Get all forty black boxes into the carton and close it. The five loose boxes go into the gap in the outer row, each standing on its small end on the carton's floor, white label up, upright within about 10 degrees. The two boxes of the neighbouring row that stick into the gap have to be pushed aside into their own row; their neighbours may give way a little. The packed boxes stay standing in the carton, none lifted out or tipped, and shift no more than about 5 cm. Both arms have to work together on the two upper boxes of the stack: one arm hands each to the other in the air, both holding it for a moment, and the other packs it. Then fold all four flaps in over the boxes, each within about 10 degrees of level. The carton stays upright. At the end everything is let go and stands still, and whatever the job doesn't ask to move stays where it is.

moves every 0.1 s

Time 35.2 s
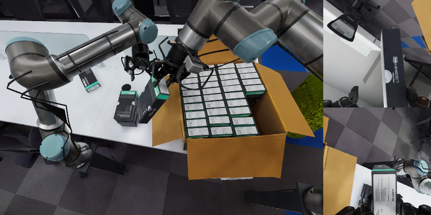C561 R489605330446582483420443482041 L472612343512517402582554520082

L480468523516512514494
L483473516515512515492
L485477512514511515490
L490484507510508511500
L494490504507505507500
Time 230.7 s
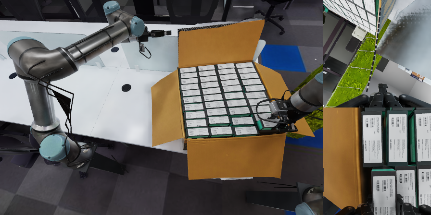C561 R609660312499600499497501600041 L502622433600505504494550586000

R500507500
R500504500500500500515
R500503500500500500515
R500502500500500500515
R500501500500500500515
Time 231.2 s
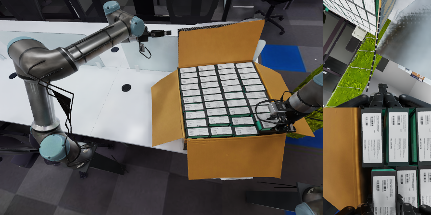C561 R609662312499600499497501600048 L502622433600505504494550586000

R500501500500500500515
hold
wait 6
R504490500
R508482500
R524468502500500500490
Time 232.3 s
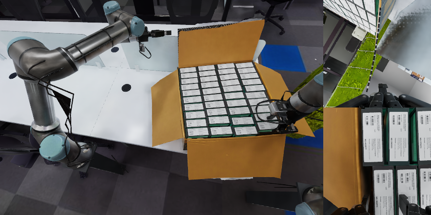C561 R610660312499600499497501600056 L502622433600505504494550586000

R540457503500500500490
R553450504500500500482
R562445504500500500482
R567443504500500500480
R570442504501500500484
